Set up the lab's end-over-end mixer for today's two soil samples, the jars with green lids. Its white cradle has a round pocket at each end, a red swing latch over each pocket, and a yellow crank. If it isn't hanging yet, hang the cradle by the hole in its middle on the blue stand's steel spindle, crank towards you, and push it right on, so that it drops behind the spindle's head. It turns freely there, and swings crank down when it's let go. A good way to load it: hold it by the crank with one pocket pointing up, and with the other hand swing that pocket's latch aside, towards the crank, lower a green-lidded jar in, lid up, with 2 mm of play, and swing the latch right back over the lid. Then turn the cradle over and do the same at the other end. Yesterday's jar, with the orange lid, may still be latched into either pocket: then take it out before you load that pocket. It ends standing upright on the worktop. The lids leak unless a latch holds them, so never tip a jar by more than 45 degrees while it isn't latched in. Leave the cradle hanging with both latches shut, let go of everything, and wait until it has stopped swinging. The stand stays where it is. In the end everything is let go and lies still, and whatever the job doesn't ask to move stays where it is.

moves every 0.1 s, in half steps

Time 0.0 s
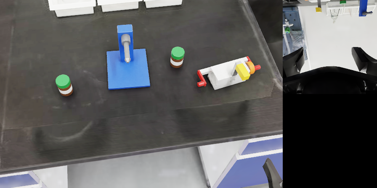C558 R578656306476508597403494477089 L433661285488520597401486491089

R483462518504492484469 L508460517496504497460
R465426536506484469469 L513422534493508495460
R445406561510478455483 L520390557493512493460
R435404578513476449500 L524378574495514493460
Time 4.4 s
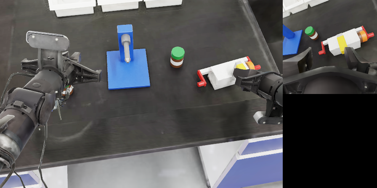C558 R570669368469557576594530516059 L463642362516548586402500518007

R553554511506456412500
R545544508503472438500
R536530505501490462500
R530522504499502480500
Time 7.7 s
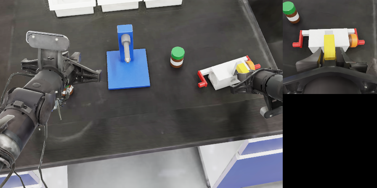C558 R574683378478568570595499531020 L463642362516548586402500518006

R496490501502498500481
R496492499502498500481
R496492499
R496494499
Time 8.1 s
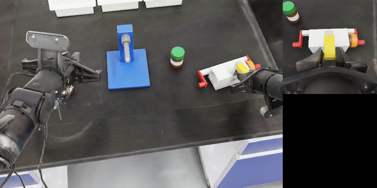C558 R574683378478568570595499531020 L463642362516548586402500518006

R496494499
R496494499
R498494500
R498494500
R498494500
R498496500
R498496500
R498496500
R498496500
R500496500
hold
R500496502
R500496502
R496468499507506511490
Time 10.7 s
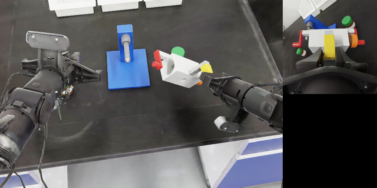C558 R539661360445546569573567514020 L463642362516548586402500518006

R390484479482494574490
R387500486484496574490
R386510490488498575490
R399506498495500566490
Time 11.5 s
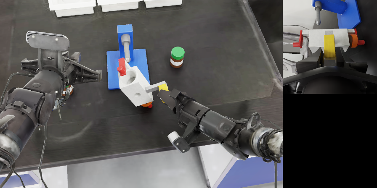C558 R514675355430531565538592498020 L463642362516548586402500518006

R467448546517502537490
R477442537518500531490
R483442524516498528490
R488440516515498526490
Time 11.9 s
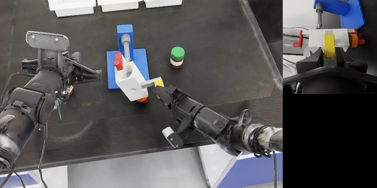C558 R511675358430528565535594499020 L463642362516548586402500518006

R490440515515500526490
R490440513515500526490
R490440513515498526490
R490442513515498524490
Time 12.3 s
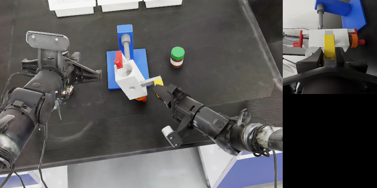C558 R511674359429525566532595499020 L463642362516548586402500518006

R493446509513498520490
R492456503512498516490
R494470499509498509490
R496480497507498507490
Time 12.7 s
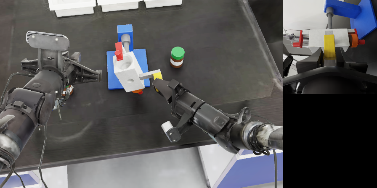C558 R510670361428518567526596503020 L463642362516548586402500518006

R496488497
R498492498
hold
hold
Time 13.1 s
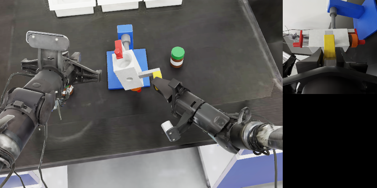C558 R510668361427515567524597505020 L463642362516548586402500518006

hold
R500504502494500497490
R499508504491500495490
R499512508489500494490
R499512508491500495490
R501504510
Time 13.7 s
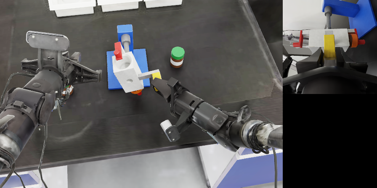C558 R510670361427520566526597500020 L463642362516548586402500518006

R501500510
R501500508
R501502506
R503504505
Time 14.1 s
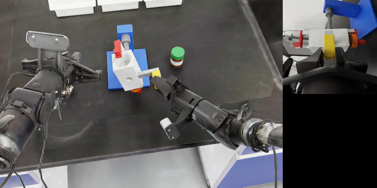C558 R509670362427520566526597500020 L463642362516548586402500518006

R503506505
R503504505
R502504502
hold
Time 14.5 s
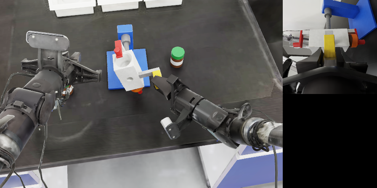C558 R510670363428521566527596499020 L463642362516548586402500518006

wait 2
R499502504
R499500508
R498498516
R497498520
R499500520
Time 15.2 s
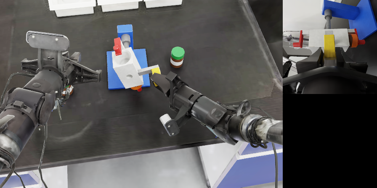C558 R509670365428521566527596499020 L463642362516548586402500518006

R499500520
R500500512
R501500506
hold
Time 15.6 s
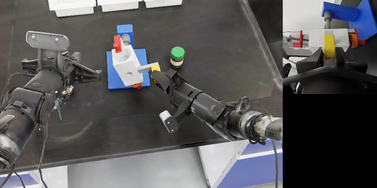C558 R509670367427521566527596499020 L463642362516548586402500518006

hold
hold
R498498512
R499498522
R498498532
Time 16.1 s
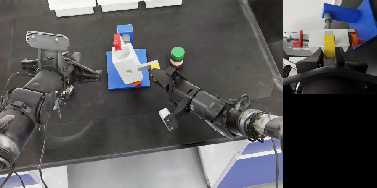C558 R509670369428521566527596499020 L463642362516548586402500518006

R497500534
R497498534
R497498534
R498498532
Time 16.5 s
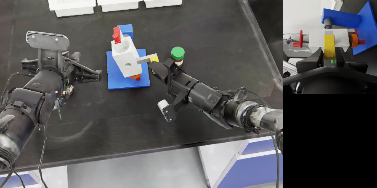C558 R508670375428521566527596499020 L463642362516548586402500518006

R498496530
R498498526
R499498520
R500498514
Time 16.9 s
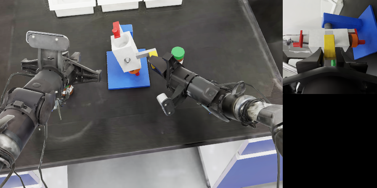C558 R508670380427520566526596499020 L463642362516548586402500518006

R501498510
R501500506
R501502504
hold
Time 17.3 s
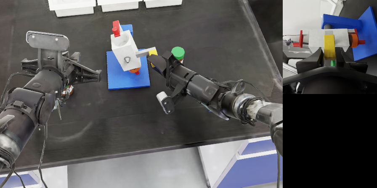C558 R508671381427520565526596499020 L463642362516548586402500518006

hold
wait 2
R502502500500508502508 L517502510500504500500
R504502501501514506500 L533504521500506500500
R506506503504524513500 L547508529502510500500
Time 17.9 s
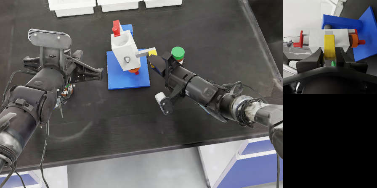C558 R508671380429519568525597499020 L465642364517547586402500519006

R509508505506532517500 L556512532500510500500
R511510506507538519500 L556512534502510500500
R511512506505540521500 L558510534502510500500
R512514504505540521500 L556508532502510500500
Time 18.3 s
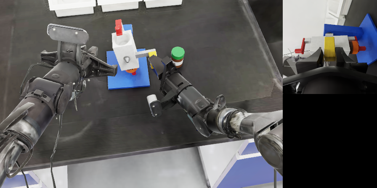C558 R509672381443509582513599499020 L473645369521547586403500524006

R510514501503538519500 L556504532504510499500
R510514501504536517500 L556504532504510499500
R508512501502534514500 L556502532504510499500
R504510501503526510500 L558500530504508499500
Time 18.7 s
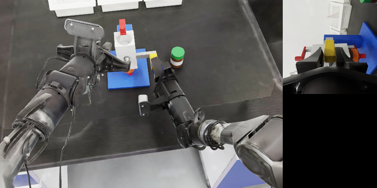C558 R510674382462502593502600498020 L481647374525546585404500529006

R502508500501520508500 L558498530506508499500
R500504500501510504500 L542496518504506499500
L523492509
R496502497 L512486502
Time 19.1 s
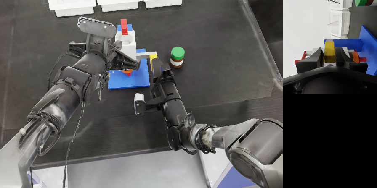C558 R511675382470501595498600498020 L486649377527546585405499531006

R494500497 L510482501
R494500497503496496500 L508484501
R494500497501496496500 L508484499
R494500497501496496500 L506490499
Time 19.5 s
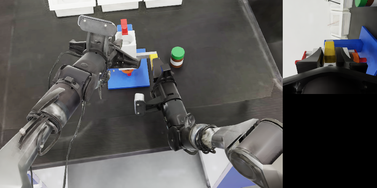C558 R511674382470501595499600499020 L486648378528545585405499531006

R494502497 L506492499
R494502497 L504494499
R494500497 L502496498
R494502497
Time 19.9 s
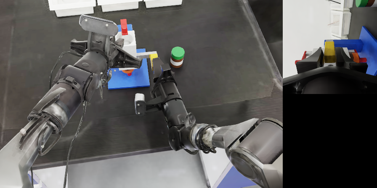C558 R511674382470500595499600499020 L487647378528545585405499532006

R494502497
R494502497
R496502497 L502498518502500498500
R496502497 L507498535504498499500
R496502497 L509502550506498499500
R496502497 L509510554505498497500
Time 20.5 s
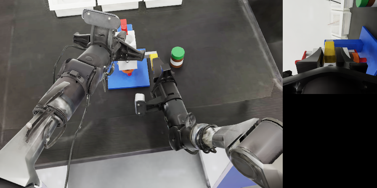C558 R511674382470500595499600499020 L489646382528542586405499532006

R496502497 L508512545
R496502497 L505506537504498499500
R496502497 L501502520
R496502497 L501498510
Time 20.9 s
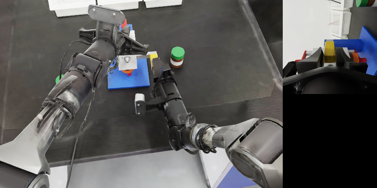C558 R511674382469500595500600499020 L491648388528540587405499531006

L508498503500502500500
L514498502
L518498502502504500500
L522498503
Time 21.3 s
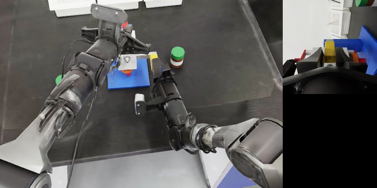C558 R511675382469501595500600499019 L493647389529540587405499532006

L525498508504504499500
L529498512504504499500
L526498520504504499500
L525498526
